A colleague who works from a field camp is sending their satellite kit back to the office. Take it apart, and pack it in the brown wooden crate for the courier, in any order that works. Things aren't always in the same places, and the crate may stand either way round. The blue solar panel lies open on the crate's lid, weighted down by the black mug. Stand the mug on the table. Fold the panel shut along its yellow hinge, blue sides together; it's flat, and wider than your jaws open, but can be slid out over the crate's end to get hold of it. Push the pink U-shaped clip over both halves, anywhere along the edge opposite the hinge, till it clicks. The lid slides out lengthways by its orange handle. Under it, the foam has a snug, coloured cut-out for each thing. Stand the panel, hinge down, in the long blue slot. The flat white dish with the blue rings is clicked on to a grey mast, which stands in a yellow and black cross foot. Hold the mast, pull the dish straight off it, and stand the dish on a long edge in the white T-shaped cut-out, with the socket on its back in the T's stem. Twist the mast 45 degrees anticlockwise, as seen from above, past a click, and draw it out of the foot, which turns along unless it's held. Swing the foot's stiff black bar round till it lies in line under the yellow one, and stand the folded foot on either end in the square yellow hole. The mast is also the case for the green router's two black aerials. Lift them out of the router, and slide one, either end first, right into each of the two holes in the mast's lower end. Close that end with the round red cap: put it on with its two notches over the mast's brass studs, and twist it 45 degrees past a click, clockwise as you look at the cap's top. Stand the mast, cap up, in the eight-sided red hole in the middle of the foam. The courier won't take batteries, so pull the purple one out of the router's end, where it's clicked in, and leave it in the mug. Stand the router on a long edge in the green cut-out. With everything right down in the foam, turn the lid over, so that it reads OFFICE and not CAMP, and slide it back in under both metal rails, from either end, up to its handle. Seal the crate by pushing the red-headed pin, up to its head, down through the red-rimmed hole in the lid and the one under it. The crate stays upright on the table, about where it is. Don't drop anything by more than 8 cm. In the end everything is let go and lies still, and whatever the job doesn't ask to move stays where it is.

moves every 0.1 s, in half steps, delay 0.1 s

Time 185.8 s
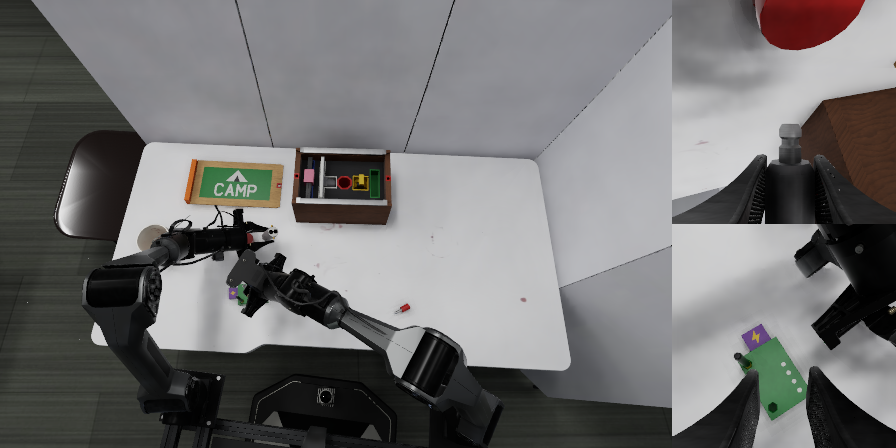C568 R449715298443578527544501590026 L457733334574560530483473595025

R468568468495488492500
R479546488498494496500
R486518501
R488498505
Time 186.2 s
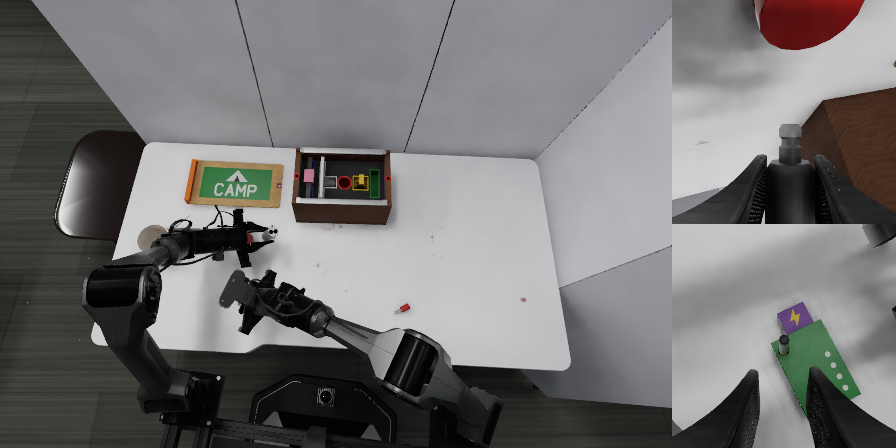C568 R446726291447582520536500593026 L457733334574560530483473595025

R488494505
R490496503
R492498503
R494498502
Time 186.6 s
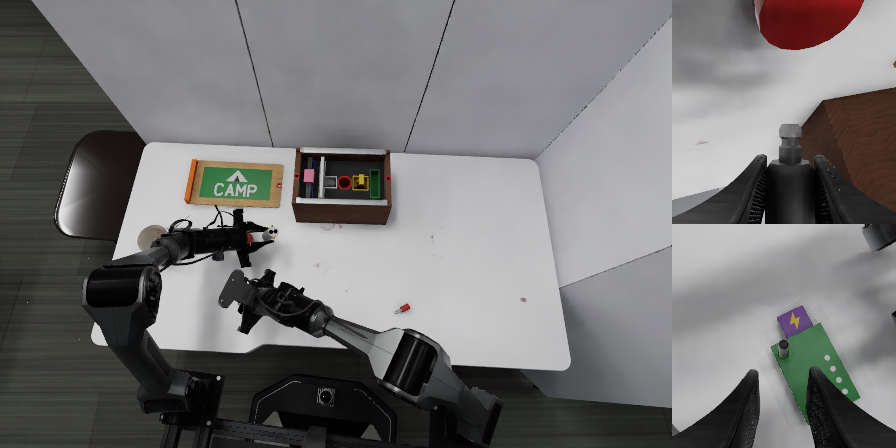C568 R445725292446582521536500593026 L457733334574560530483473595025

R496500502
hold
hold
hold
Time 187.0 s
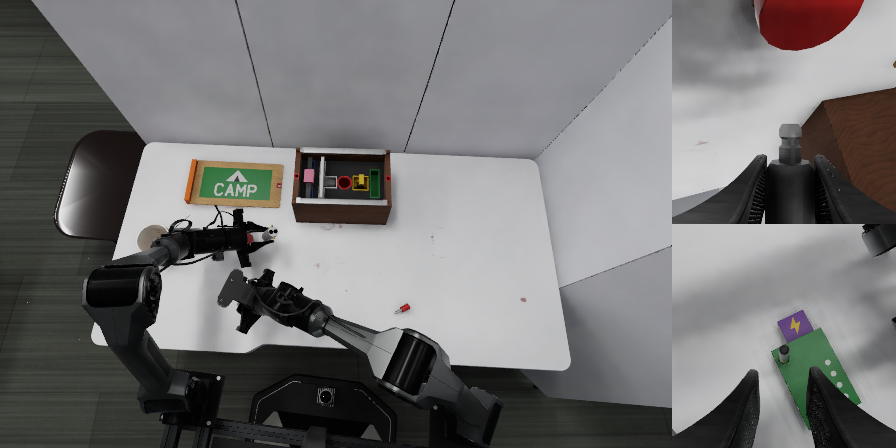C568 R444725292445581521536500593026 L457733334574560530483473595025

hold
R490510505500502498500
R482520507500506498500
R479530510500508498500
R481536509500508496500
R479534508500506496500
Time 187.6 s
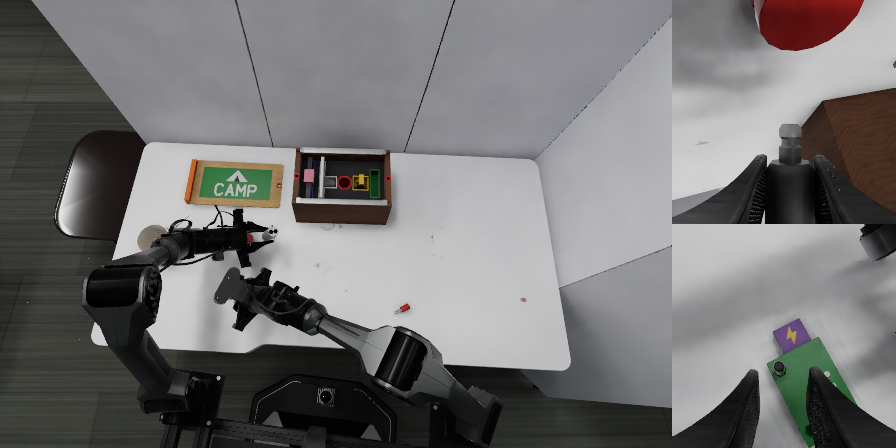C568 R442729294446581522539501592026 L457733334574560530483473595025

R477532510500506498500
R486520507
R496512502
hold
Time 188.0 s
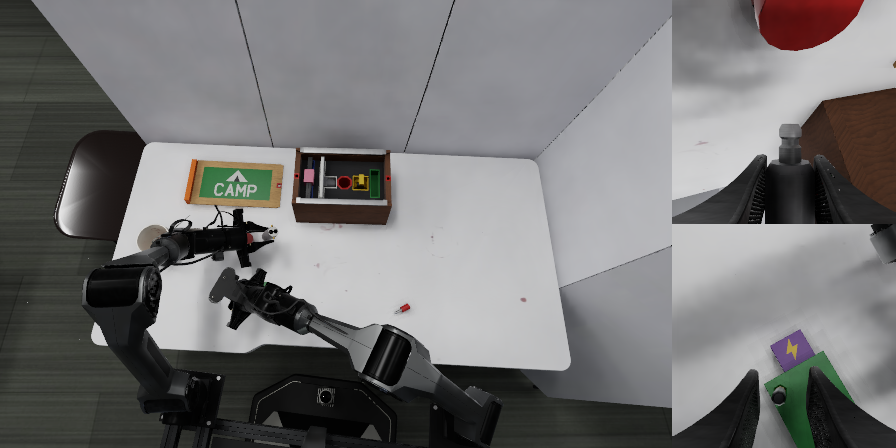C568 R438733295447581524541500591026 L457733334574560530483473595025

hold
hold
hold
R502500498500502498474
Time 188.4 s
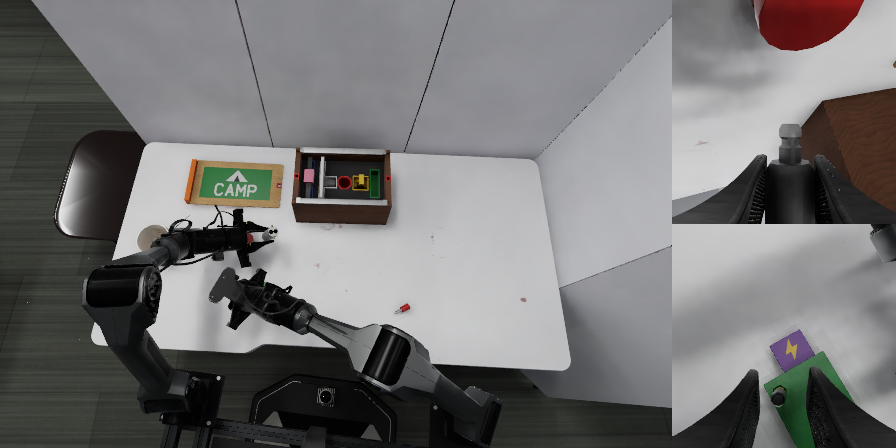C568 R438734295447581524542500591026 L457733334574560530483473595025

R502500500500502498474
R502500500500500498488
R504500500500500498494
R504502500500500498494
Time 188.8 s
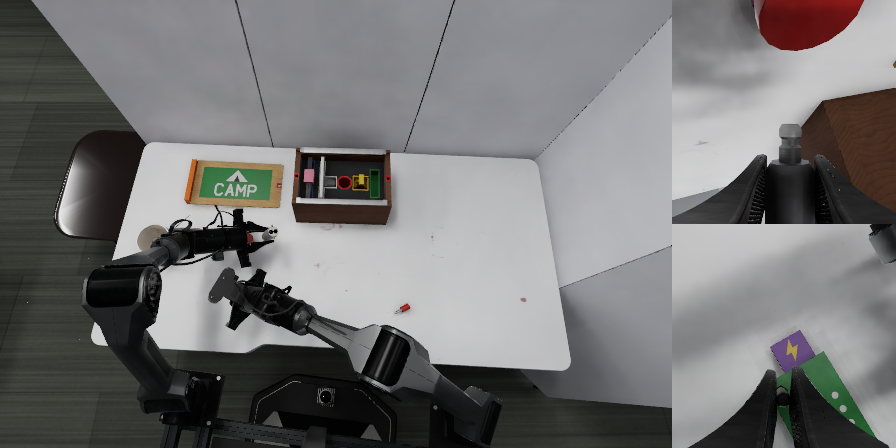C568 R438733295448582524542500591007 L457733334574560530483473595025

R502502500500500498494
hold
hold
hold
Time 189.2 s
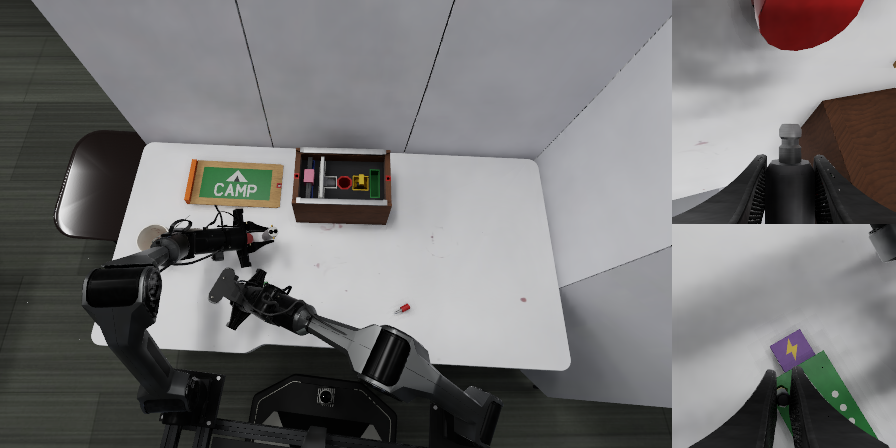C568 R438733295448582524542500591007 L457733334574560530483473595025

hold
R500488500
R500474500
R500464500
R500456500
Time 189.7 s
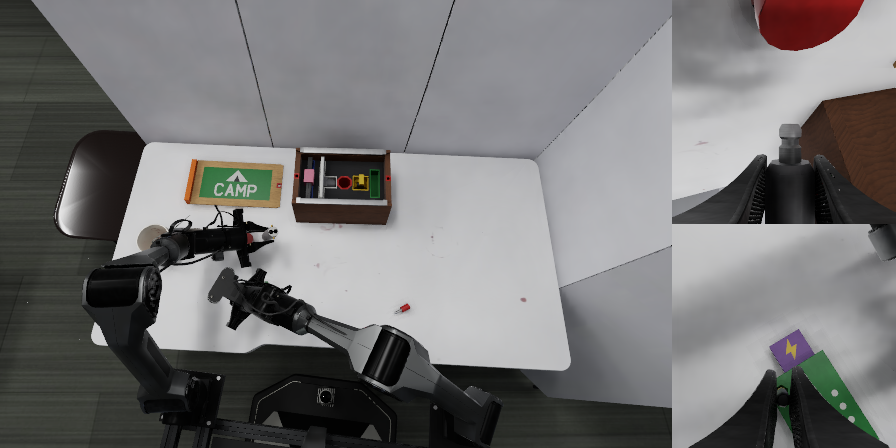C568 R438733295449583524542500591007 L457733334574560530483473595025

R502436502
R504422504
R519404513501500508494
R534394522501498510494
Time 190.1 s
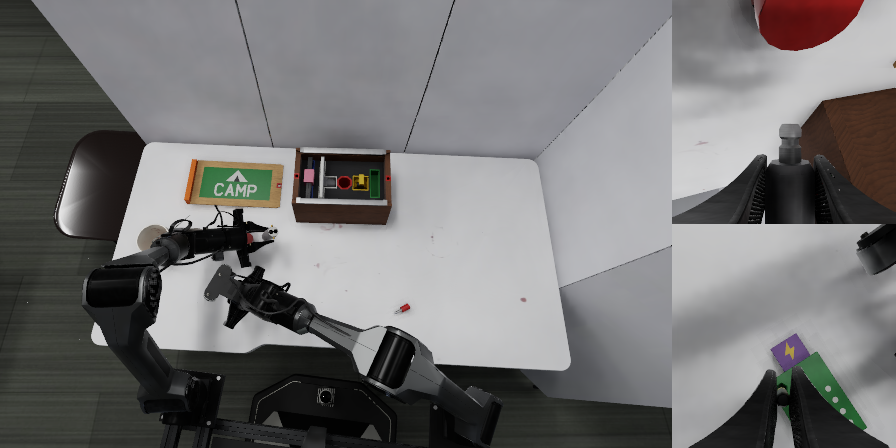C568 R439723295449583524542499591007 L457733334574560530483473595025

R551390538499496512494 L515490461490502495490
R564394549495494512494 L530480422481506489490
R571400561495490514494 L517492402473502488490
R571402567495486518494 L501506400467500488490
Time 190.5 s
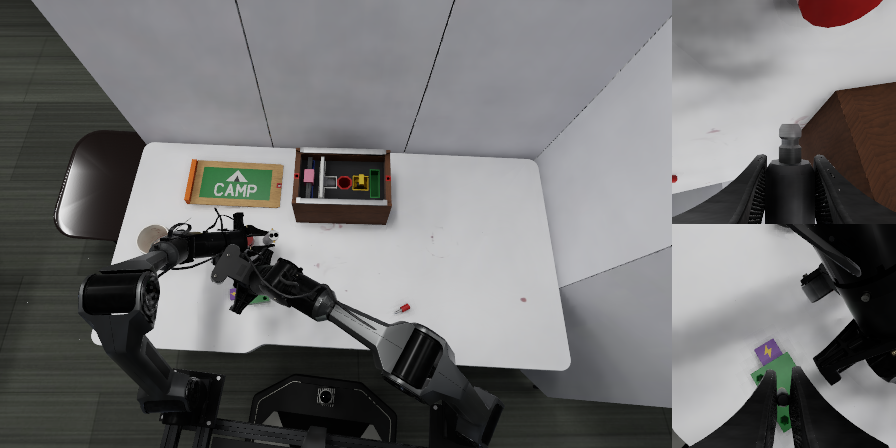C568 R448706303444580521539504592007 L459731326576560526483479596025

R561406568500482524494 L465510430471490486490
R553408566504480528494 L435508461475482484490
R538426555508480525494 L448502480483486487490
R527442544510482523494 L477500486489494491490
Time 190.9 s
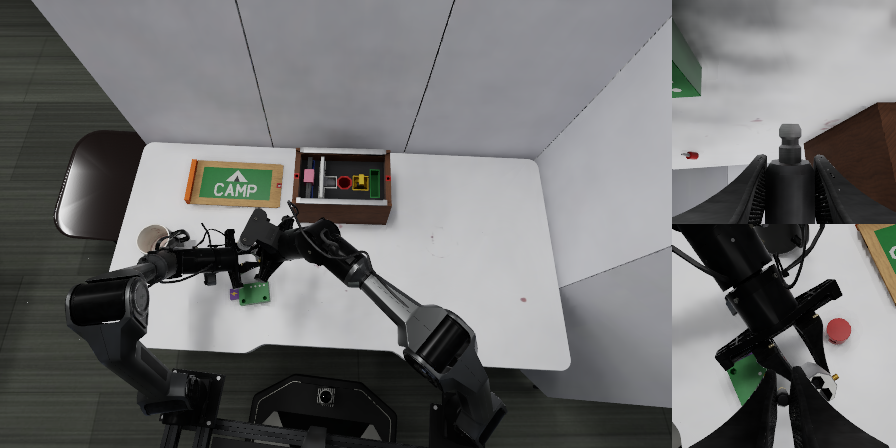C568 R457695313434574516532508594007 L453732319577559525476491597025

R514466527507486518494 L499504484492500495490
R505484516505490514494 L505504486494500494490
R496504504503494508494 L505504486494500494490
R492520501 L505504486494500496490
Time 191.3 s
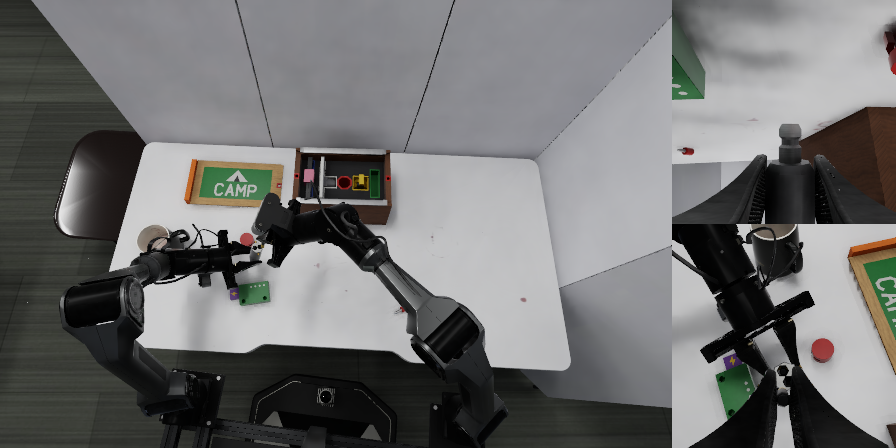C568 R459690318427567513524507597007 L451731319578558525474493596025

R494522502 L503504490
R496514504 L502504494
R496504504 L502502496
R496500504
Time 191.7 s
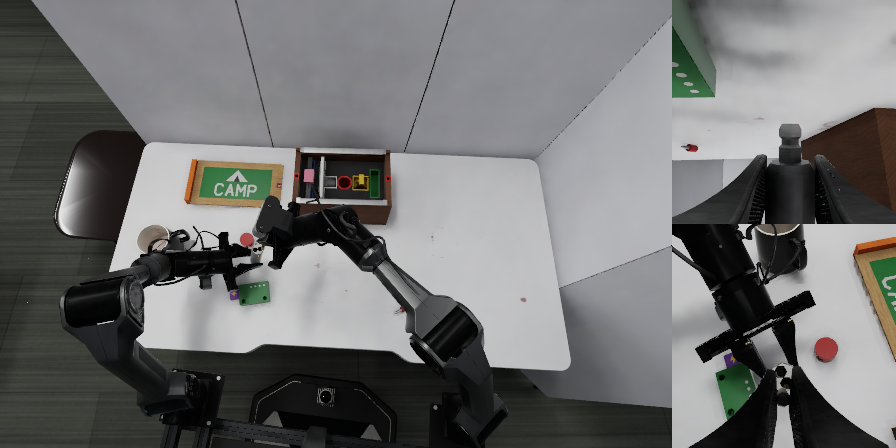C568 R459693318427567512523508597007 L451732317578558524474495597025

R496500504
R498500504
R498500504
hold
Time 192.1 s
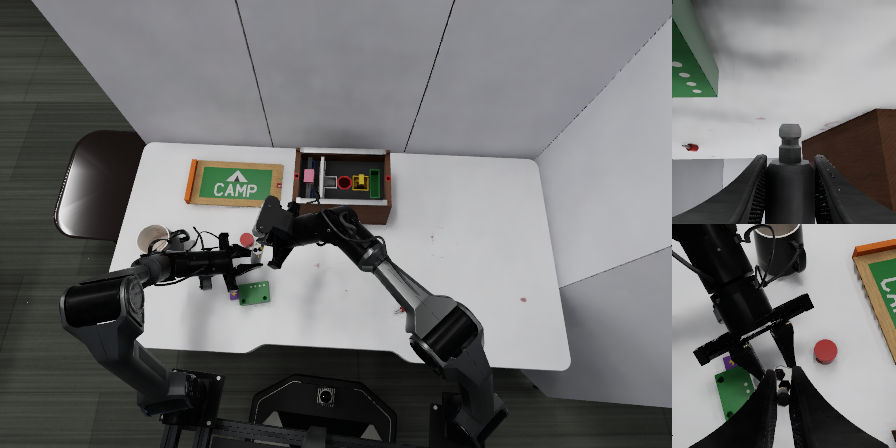C568 R459693318426566512523508597007 L452732317578558524474495597025

hold
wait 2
R500502504
R498506506
R497508508
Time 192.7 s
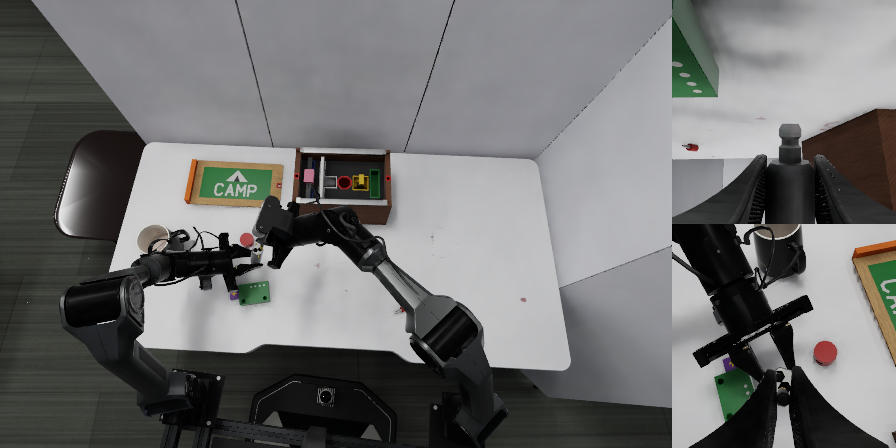C568 R458694318426566512523508597007 L452732317578558524474495597025

R497506512
R497500510
R499496508
R500494506
